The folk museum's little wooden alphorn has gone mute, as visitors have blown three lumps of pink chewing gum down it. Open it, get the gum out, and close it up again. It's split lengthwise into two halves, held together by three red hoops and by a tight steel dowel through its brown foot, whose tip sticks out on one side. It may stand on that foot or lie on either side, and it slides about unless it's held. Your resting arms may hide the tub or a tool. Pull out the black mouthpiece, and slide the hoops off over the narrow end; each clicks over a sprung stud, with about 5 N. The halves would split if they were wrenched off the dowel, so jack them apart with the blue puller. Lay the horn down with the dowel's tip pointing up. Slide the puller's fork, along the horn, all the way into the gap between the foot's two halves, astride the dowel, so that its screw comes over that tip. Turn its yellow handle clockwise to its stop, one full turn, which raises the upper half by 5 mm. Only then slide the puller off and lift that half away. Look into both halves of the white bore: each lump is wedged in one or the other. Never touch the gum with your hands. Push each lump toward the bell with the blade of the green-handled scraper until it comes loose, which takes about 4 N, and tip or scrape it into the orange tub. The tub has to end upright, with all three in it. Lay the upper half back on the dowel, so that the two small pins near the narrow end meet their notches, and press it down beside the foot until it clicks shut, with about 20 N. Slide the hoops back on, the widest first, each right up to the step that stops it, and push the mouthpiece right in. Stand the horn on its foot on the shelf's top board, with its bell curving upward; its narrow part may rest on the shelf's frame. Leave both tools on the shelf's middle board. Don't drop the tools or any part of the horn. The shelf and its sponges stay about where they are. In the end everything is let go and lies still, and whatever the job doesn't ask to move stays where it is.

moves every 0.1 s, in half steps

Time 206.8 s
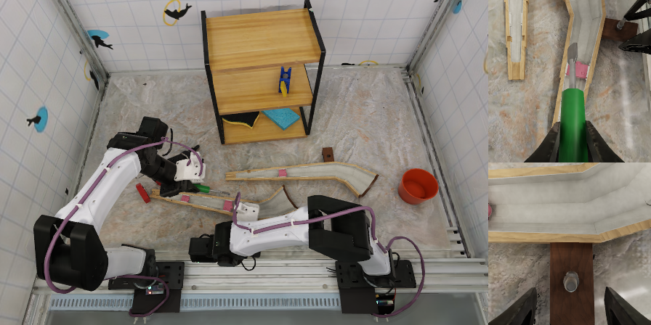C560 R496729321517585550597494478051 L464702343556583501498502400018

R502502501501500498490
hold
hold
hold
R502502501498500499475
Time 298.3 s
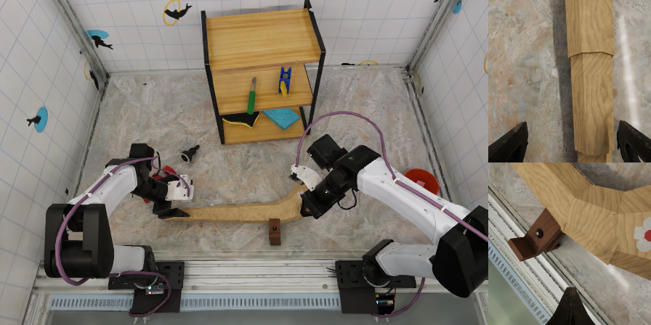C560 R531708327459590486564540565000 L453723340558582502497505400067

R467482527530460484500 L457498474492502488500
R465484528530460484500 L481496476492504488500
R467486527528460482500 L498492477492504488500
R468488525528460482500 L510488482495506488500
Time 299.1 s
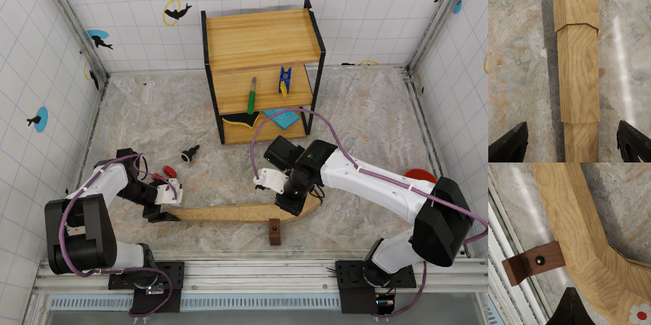C560 R518707332478597497533511594000 L448724337560580499495502400067

R469494524527462478500 L508490494497498492500
R482492518520472483500 L504492498
R484494515517478486500 L502494501
R488492514515480486500 L500496503
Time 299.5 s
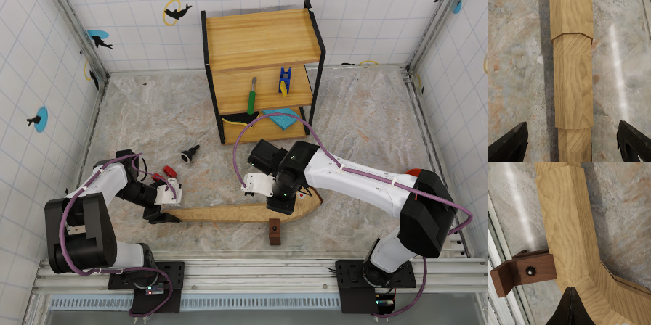C560 R514708334485599503519500598000 L449723336563578498496500400067

R482494511515480486500 L499498504
R484494510513482488500 L499498504
R485494508511486491500 L499498504
R485494508509488492500 L499498504
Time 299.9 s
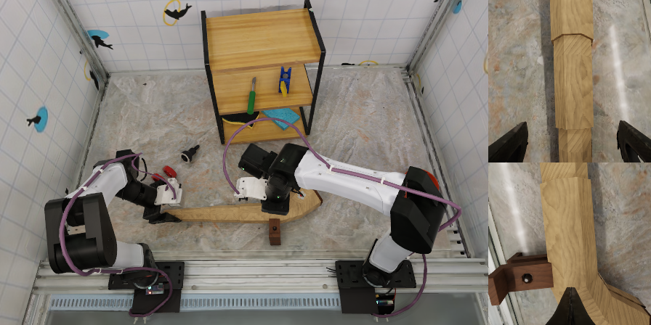C560 R511709334489599505509496599000 L449723336563578498496500400067

R484494507509490492500
R485494505508490491500
R489492507505494494500
R496490507505498497500
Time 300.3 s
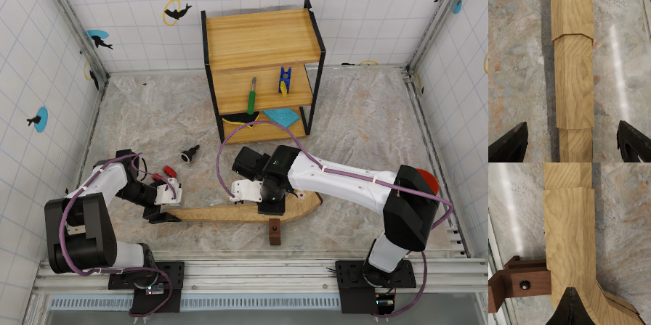C560 R509710334491599507504493600000 L449723336563578498496501400067

R499490507
R500488506
R500490506
R499490504
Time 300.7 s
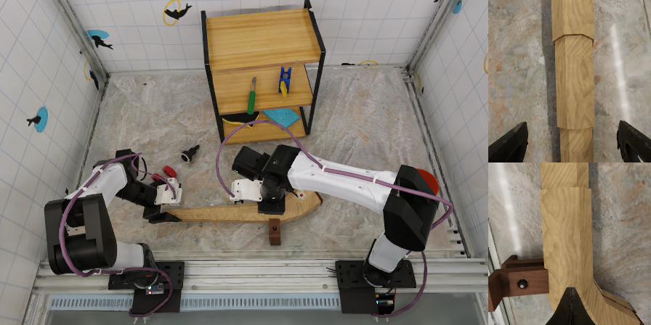C560 R509709335491599508504492600000 L449722336563578498496501400067

R499492502
hold
hold
hold
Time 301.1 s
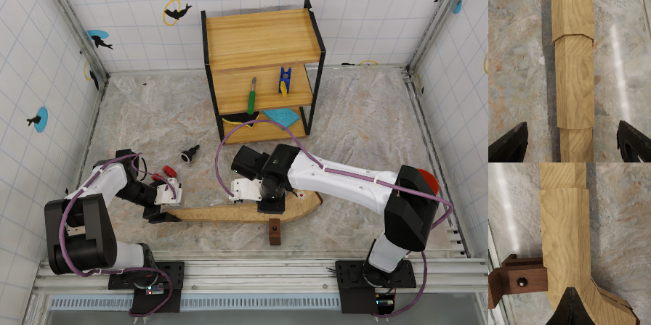C560 R509708335492599509504491600000 L449722336563578498496501400067

hold
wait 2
L503508505502500501493
L509514508502498501493
L515524510502496501500
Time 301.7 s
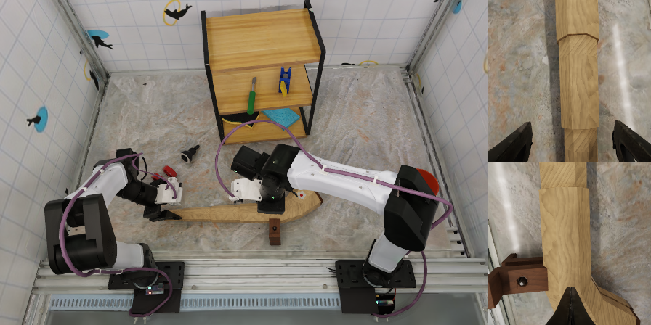C560 R509708335492599509504491600000 L449723338562578500496503400061

L522532505500494500500
L524540497498494499500
L526542491497494497500
L528540489497494497500
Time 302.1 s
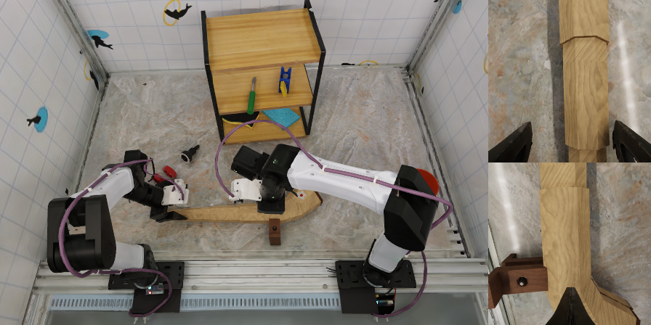C560 R509708335492599509504491600000 L453727338562579502498504400061

L529540488495496496500
L526536485494498498500
L523534483493498496500
L517528483493498496500
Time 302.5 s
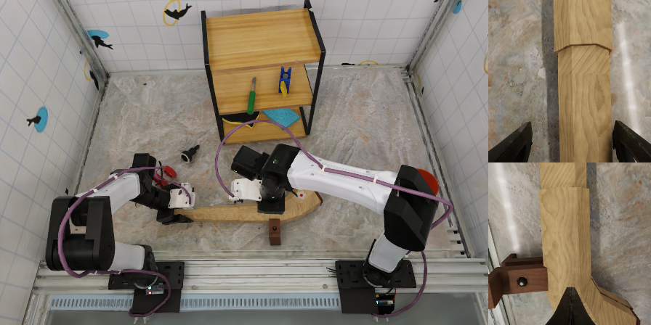C560 R509708335492599509504491600000 L456730338561579502498504400061

L510524482493498496500
L507518485493498496500
L506516484493500496500
L506516481491500498483
